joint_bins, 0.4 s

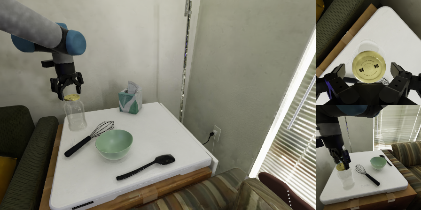R joints -163 -47 71 -114 -90 277, 673 350 186, -1 0 -100, 98 17 -1, 85. Camera 323 -347 492, 76 47 -45, 54 -84 5

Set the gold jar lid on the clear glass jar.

128 119 115 149 128 128 255
